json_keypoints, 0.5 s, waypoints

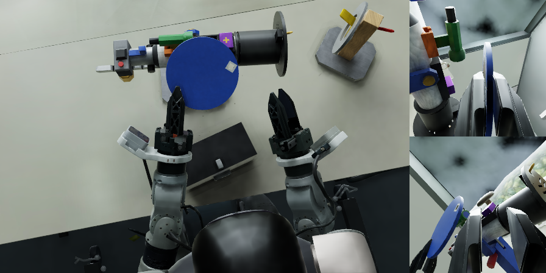R 263 -119 211, 94 10 34, 32 -66 -68, 22. L 300 42 229, 86 -27 43, -44 4 90, 5. Camera 77 42 933, 20 -4 -98, -21 -98 0
{"right": {"points": [150.6, -131.6, 170.0, 256.2, -105.3, 224.7, 269.4, -132.8, 196.6]}, "left": {"points": [196.4, 74.9, 177.6, 294.1, 42.9, 240.8, 305.1, 41.8, 218.1]}}

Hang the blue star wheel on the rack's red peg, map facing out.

{"right": {"points": [152.1, -127.9, 171.7, 255.1, -101.8, 231.3, 270.6, -125.3, 200.0]}, "left": {"points": [209.5, 52.3, 190.1, 305.3, 15.5, 253.1, 314.3, 14.0, 235.3]}}
